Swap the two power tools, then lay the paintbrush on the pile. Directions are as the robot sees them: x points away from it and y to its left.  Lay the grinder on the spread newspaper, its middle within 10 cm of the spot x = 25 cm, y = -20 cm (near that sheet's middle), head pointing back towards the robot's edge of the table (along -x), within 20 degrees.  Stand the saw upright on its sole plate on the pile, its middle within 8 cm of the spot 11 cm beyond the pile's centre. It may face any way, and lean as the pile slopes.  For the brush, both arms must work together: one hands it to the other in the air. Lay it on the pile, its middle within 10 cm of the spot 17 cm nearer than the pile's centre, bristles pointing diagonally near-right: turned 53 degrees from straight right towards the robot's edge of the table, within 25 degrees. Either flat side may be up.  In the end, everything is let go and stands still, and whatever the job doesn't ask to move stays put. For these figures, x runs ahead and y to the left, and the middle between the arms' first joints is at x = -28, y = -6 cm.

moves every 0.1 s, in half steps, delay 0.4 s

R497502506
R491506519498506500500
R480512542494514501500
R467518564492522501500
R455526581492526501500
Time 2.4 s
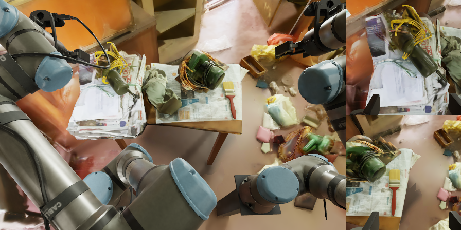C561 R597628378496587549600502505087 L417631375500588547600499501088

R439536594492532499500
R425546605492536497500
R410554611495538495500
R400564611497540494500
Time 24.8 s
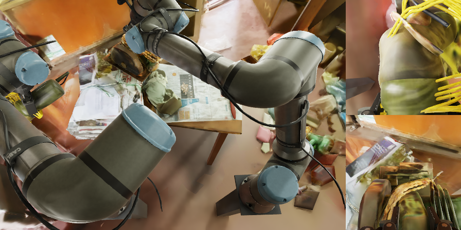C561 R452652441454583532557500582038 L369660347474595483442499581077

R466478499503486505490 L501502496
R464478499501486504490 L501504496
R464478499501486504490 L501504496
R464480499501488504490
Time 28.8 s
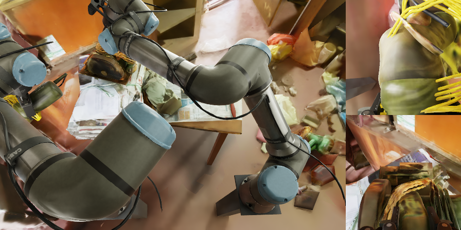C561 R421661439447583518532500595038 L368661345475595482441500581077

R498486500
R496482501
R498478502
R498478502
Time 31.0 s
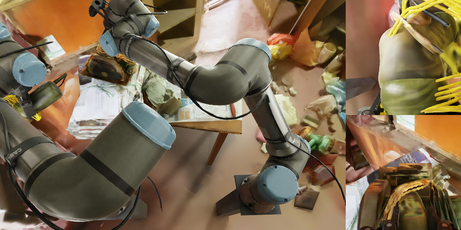C561 R420663440447583518532499595038 L368661345475595482441500581077

R498502500500500502514
R500504502498498502507
R500508502498498502519
R499508504500498502514
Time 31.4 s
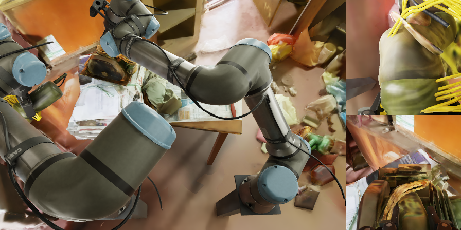C561 R420663440446582519532499595038 L368661345475595482441500581077

R497506504500500502524
R501508506500500500515
R503508508498500500528
R505504511500500500516
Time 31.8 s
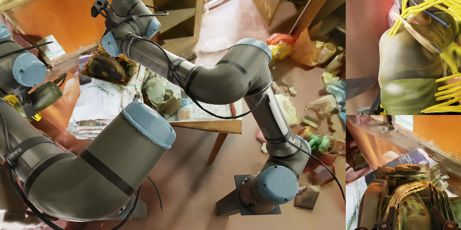C561 R421665441446582518531500595057 L368661345475595482441500581077

R503498510500500500514
R503492508
R501480506
R502472502
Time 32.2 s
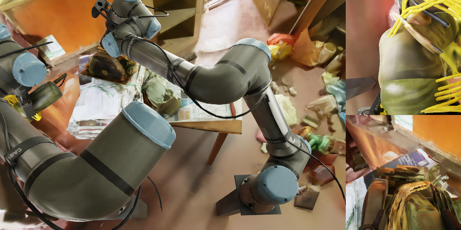C561 R421666442446582518531500595080 L368661345475595482441500581077

R500472500
R503472496
R505468495
R507466493
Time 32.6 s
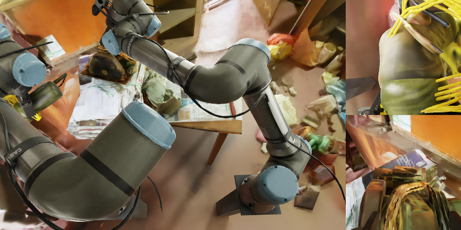C561 R421662443446582519531499595087 L368661345475595482441500581077

R507464493
R507464493
R505464493
R505464493
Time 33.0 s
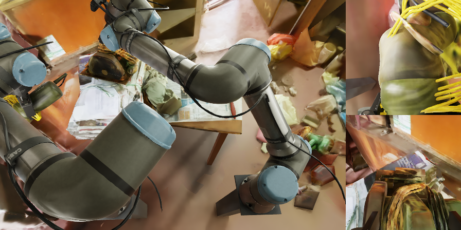C561 R422658443446582518531500595087 L368661345475595482441500581077

R505462491
R507464493
R503476494
R502486498
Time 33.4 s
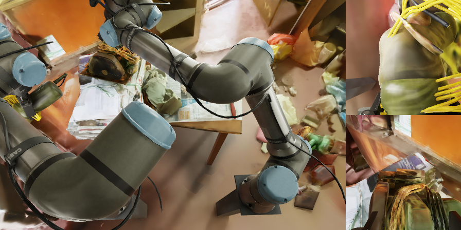C561 R423653442446582518531500595087 L368661345475595482441500581077

R500492498
R500492498
R500494498
R500494498
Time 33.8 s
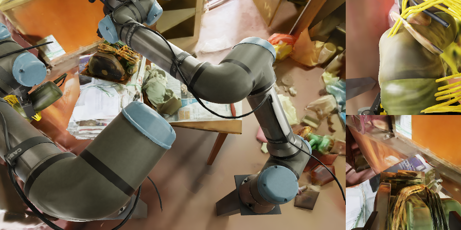C561 R424650441446582518531499595087 L368661345475595482441500581077

R500496500
hold
hold
hold
hold
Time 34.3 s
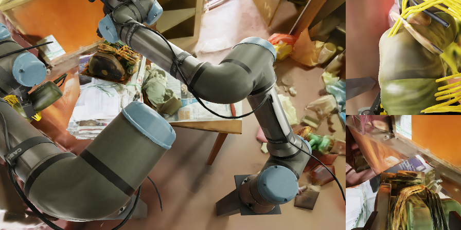C561 R424649441446582518531499595087 L368661345475595482441500581077

R510504503498502500500
R534518515494508497500
R575540530491518493500
R617562544487528490500
R657582550486536488500
R691596549482542485500
R721610538478548483500
R745618524476552483500
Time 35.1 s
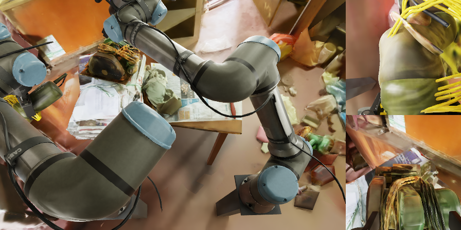C561 R435655445451585519540503592087 L368661345475595482441500581077

R762626502476556483500
R774626477476558481500
R775624451474558480500
R769620426476558483500
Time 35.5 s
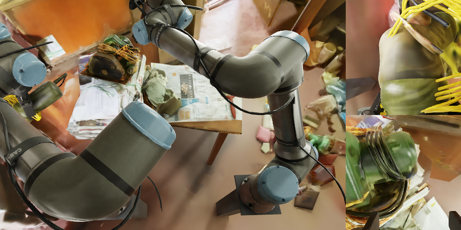C561 R473675453465592520565509575087 L368661345475595482441500581077

R755614406476556483500
R735604391480552483500
R708590385480546485500
R675576387484540488500
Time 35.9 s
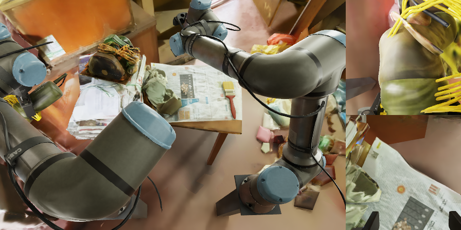C561 R523698445483598514589509545087 L368661345475595482441500581077

R639562398485534490500
R602544419491524491500
R562526448495516495500
R527510478498506498500
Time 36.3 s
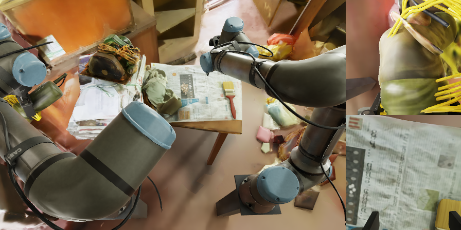C561 R562715425496600504599504515087 L368661345475595482441500581077

R507504495
hold
hold
hold
